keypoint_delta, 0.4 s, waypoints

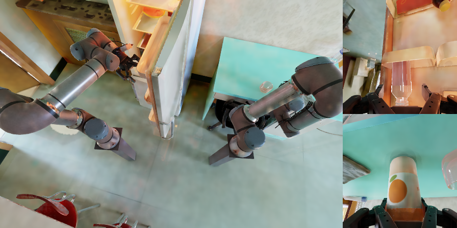R 866 1028 675, 39 51 77, -89 -1 46, 65. L -157 725 532, 75 35 -56, 60 0 80, 79. Camera 1130, 1 92 40, 100 -1 0

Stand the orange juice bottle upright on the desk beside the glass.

R499499501464499518536500481 L500499500503501504498501496
